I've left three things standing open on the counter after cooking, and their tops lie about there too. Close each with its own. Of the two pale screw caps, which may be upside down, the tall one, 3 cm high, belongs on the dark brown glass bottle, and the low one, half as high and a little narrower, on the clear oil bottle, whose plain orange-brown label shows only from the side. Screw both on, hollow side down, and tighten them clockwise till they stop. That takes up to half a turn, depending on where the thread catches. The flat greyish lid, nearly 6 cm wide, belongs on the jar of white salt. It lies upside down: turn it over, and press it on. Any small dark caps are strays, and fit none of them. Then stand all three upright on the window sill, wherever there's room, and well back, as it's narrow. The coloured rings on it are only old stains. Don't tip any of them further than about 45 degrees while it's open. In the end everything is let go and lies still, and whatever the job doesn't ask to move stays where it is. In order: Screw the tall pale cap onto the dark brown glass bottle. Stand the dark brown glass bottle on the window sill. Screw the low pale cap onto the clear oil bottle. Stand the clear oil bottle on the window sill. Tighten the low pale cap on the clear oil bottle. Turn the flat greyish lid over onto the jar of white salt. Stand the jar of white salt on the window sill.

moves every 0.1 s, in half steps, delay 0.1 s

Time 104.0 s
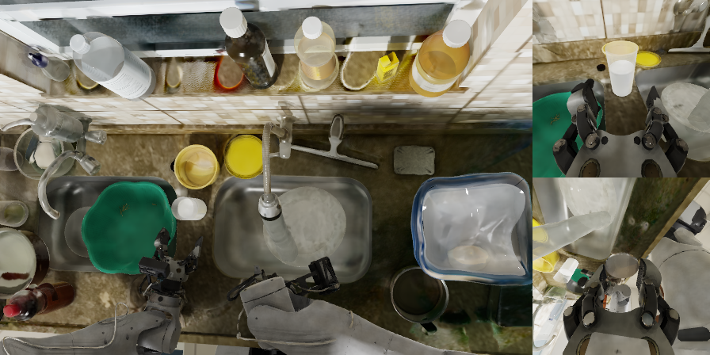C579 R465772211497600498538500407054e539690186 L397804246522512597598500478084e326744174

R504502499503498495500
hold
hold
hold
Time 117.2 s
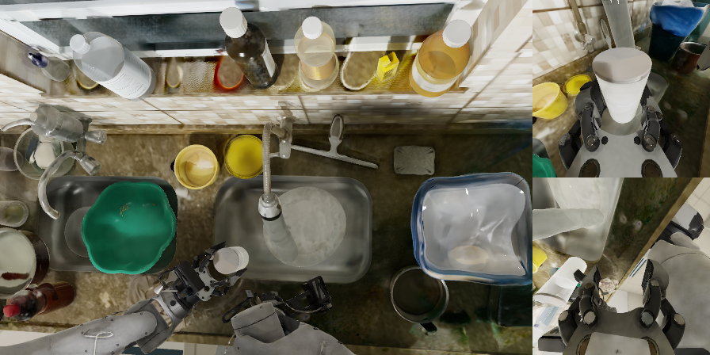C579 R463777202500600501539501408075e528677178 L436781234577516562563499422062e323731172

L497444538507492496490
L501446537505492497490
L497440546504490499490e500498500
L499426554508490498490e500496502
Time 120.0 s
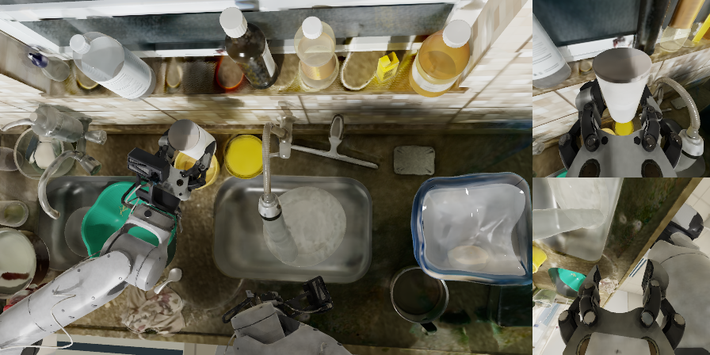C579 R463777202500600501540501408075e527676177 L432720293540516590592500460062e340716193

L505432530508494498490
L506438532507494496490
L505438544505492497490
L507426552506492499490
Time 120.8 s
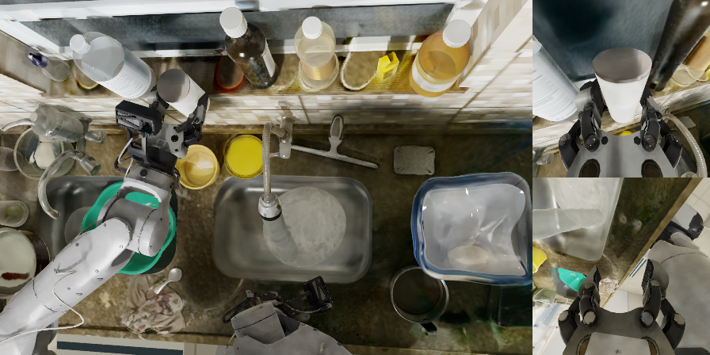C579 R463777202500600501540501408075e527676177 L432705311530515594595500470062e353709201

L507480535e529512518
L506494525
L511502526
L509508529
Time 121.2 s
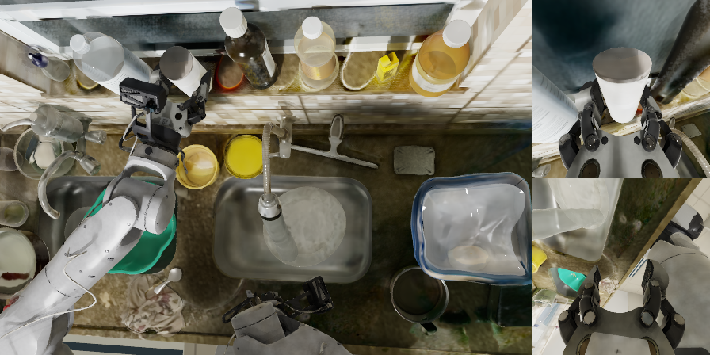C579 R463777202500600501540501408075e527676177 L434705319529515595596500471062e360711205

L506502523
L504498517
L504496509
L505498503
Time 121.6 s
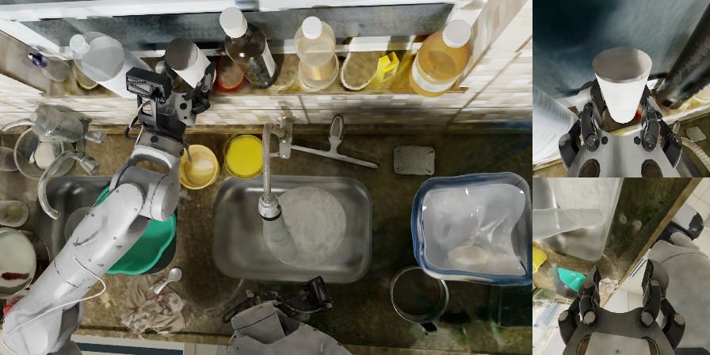C579 R463777202500600501540501408075e527676177 L434709324529515595596499471062e363713206

L506498499
L506500499
L506506499
L504508499
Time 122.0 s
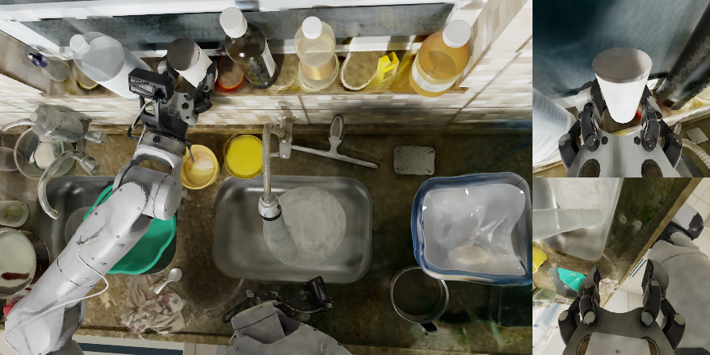C579 R463777202500600501540501408075e527676177 L435710324529513595596500471062e363714207

L501506498
L501506498
L502506500
L502506500
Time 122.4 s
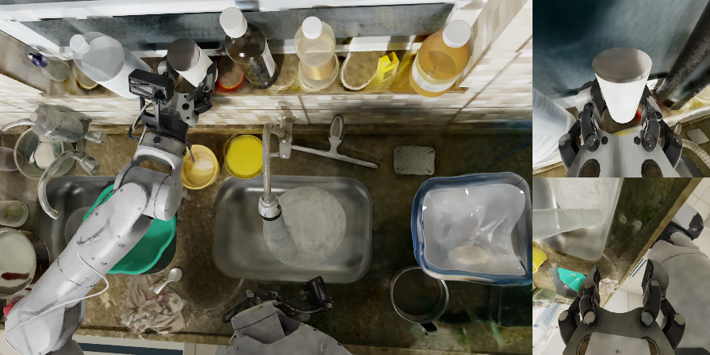C579 R463777202500600501540501408075e527676177 L435710324529512595596500471062e363714207

L504506499
L502506500
L502504500
L502506500
L502506500
L502504500
L502504500
L502504500
L502504500
L502504500500500500518
L502504500500500500518
L502504500500500500515
L500486498
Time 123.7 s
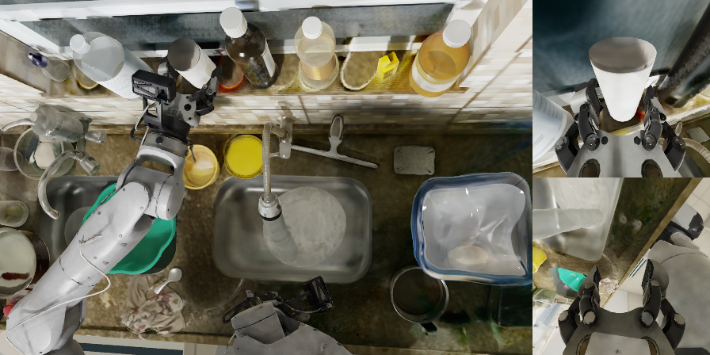C579 R463777202500600501540501408075e527676177 L435713324529513595596500471076e363715207

L501486498
L500488500
L498492500
L494494485
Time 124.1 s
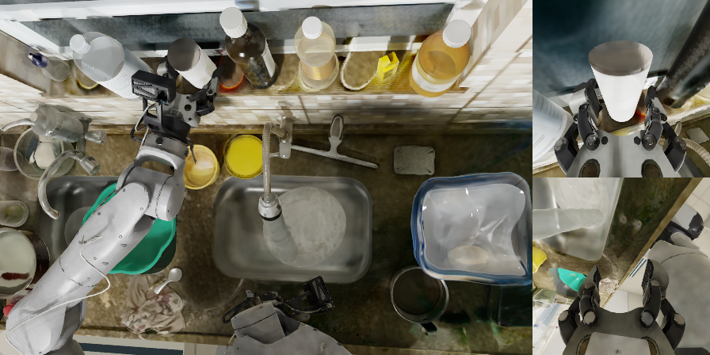C579 R463777202500600501540501408075e527676177 L435712324529513595596500471078e362715207

L491494471
L484492450
L480492437
L485492446
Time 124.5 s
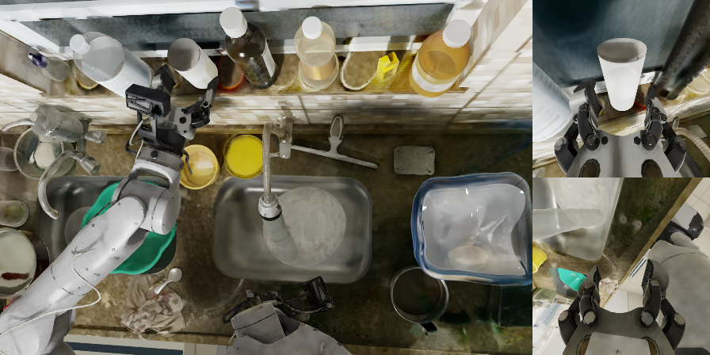C579 R463777202500600501540501408075e527676177 L432710317528512595596500471078e357714204

L485492446
L481492441
L484490442
L492494467e479508489
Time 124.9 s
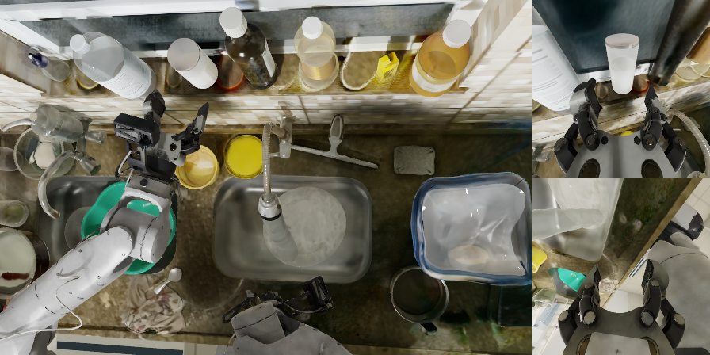C579 R463777202500600501540501408075e527676177 L429709305529512595596500471078e348714199

L494494475e485510491
L491498473
L491498471
L490496478
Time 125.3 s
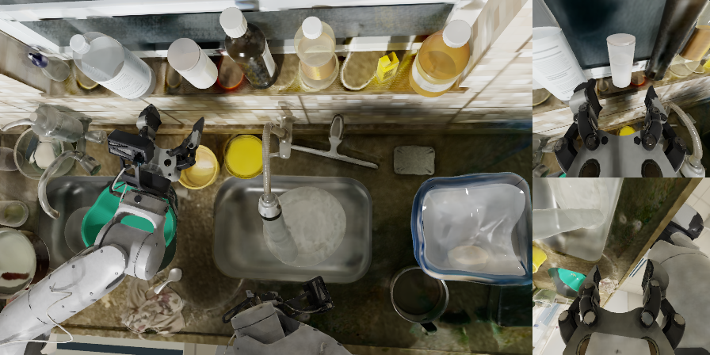C579 R463777202500600501540501408075e527676177 L428707299529512595596500471078e344715196

L493494481
L494496485
L494498485
L494498485
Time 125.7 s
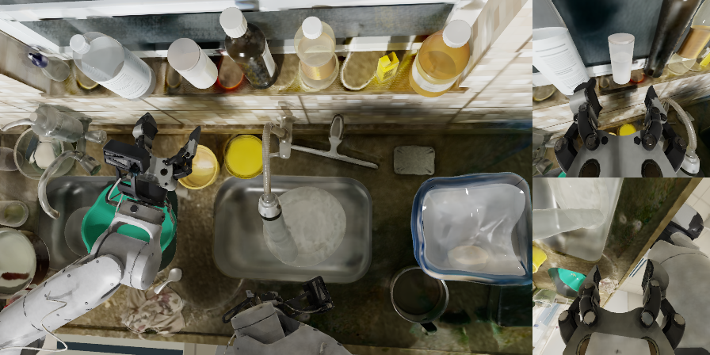C579 R463777202500600501540501408075e527676177 L426706295529512595596500471078e342714194

L494498485
L497498488
L497498495
hold
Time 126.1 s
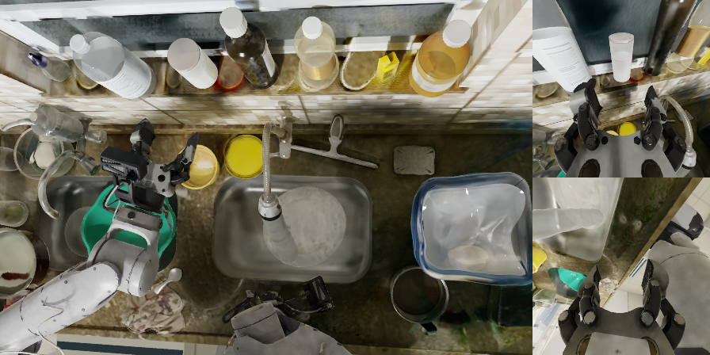C579 R463777202500600501540501408075e527676177 L426706293529512595596500471078e341714193

hold
hold
hold
hold
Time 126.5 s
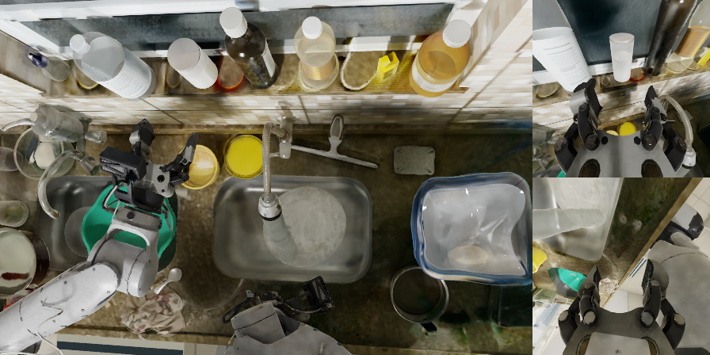C579 R463777202500600501540501408075e527676177 L425706293529512595596500471078e340714193

hold
hold
hold
hold
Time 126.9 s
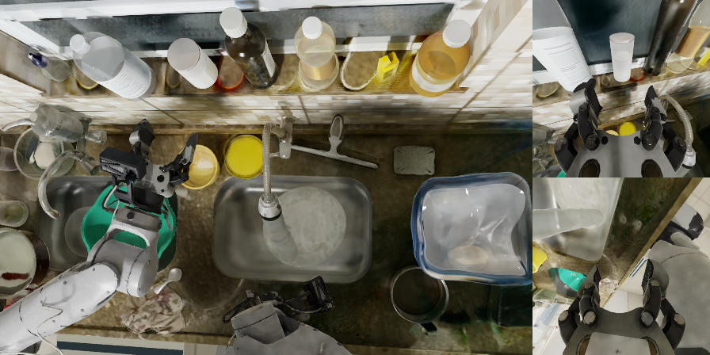C579 R463777202500600501540501408075e527676177 L425706293529512595596500471078e340714193

hold
hold
hold
hold
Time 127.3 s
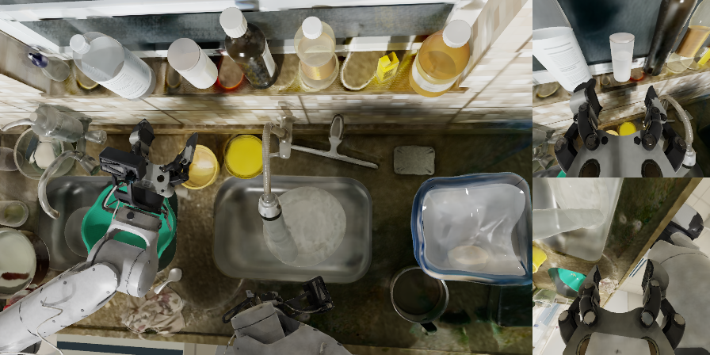C579 R463777202500600501540501408075e527676177 L425706293529512595596500471078e340714193

done
